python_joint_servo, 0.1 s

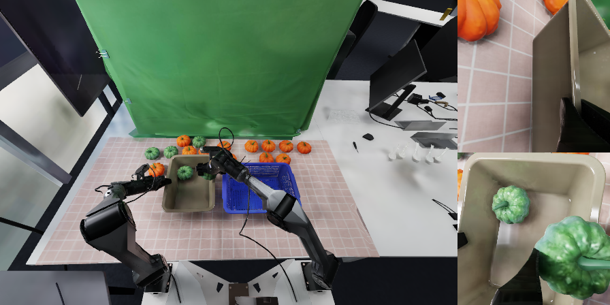R joints 49 133 -135 -5 69 40, 387 125 140, 34 29 -89, 22 -95 -23, 76. L joints 32 101 -52 -67 58 62, 361 325 89, 53 -58 -62, 3 -72 69, 11. Camera -68 57 852, 62 -3 -78, -1 -100 3
right.servo_j([0.849, 2.330, -2.356, -0.080, 1.198, 0.697])
right.gripper.move(0.076)
left.servo_j([0.565, 1.761, -0.900, -1.171, 1.018, 1.082])
left.gripper.move(0.011)

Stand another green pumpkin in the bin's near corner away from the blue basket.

right.servo_j([0.916, 2.354, -2.386, -0.085, 1.190, 0.750])
right.gripper.move(0.071)
left.gripper.move(0.005)
